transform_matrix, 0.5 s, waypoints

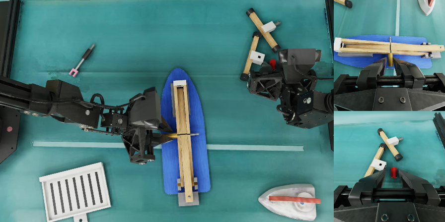R 176 -251 22, 82 3 -57, 2 -100 -2, 28. L -7 12 32, -4 -75 -66, -99 -6 14, 12. Camera -164 5 799, 27 1 -96, 0 -100 -1
right matrix: 0.567 0.022 0.823 0.176 -0.007 -0.999 0.031 -0.251 0.824 -0.024 -0.567 0.022; gripper: 0.028
left matrix: 0.146 -0.988 -0.042 -0.007 -0.658 -0.065 -0.751 0.012 0.739 0.137 -0.659 0.032; gripper: 0.012

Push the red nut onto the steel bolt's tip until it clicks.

right matrix: 0.572 0.019 0.820 0.176 0.002 -1.000 0.021 -0.257 0.820 -0.010 -0.572 0.015
left matrix: 0.145 -0.989 -0.042 -0.007 -0.658 -0.064 -0.751 0.012 0.739 0.137 -0.659 0.032; gripper: 0.000
